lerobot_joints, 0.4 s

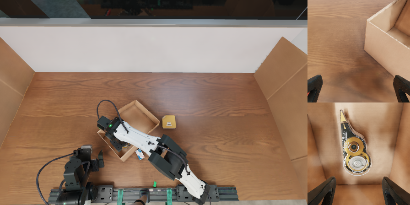R joints 58 129 104 -65 1 13, 238 111 59, 2 0 -100, 69 -72 1, 59. L joints 1 0 8 -45 1 2, 182 262 92, 81 3 -59, 3 -100 -1, 91. Camera 27 -23 881, 48 -3 -87, -1 -100 2
{"right_j1.pos": 58.2, "right_j2.pos": 129.2, "right_j3.pos": 104.4, "right_j4.pos": -65.0, "right_j5.pos": 0.5, "right_j6.pos": 13.1, "right_grip.pos": 65, "left_j1.pos": 1.4, "left_j2.pos": 0.3, "left_j3.pos": 8.1, "left_j4.pos": -44.8, "left_j5.pos": 1.4, "left_j6.pos": 1.5, "left_grip.pos": 100}

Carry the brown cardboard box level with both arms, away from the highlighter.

{"right_j1.pos": 58.9, "right_j2.pos": 123.2, "right_j3.pos": 108.3, "right_j4.pos": -69.1, "right_j5.pos": 2.5, "right_j6.pos": 25.9, "right_grip.pos": 66, "left_j1.pos": 3.2, "left_j2.pos": 3.6, "left_j3.pos": 10.4, "left_j4.pos": -44.4, "left_j5.pos": 3.6, "left_j6.pos": 3.3, "left_grip.pos": 100}
